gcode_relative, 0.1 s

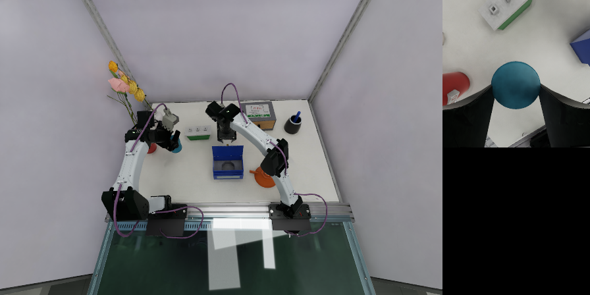R 326 -1 174, 34 -2 -94, -2 100 -3, 40. L 296 271 210, 53 -36 -77, -57 -82 -1, 67. Camera -170 0 962, 50 3 -87, 0 -100 -3

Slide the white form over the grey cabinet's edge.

T1 G91 G1 X4.7 Y-7.0 Z5.7 A0.1 B-1.7 C-0.3 S40.4
T2 G91 G1 X0.0 Y0.0 Z0.0 A0.0 B0.0 C0.0 S55.7
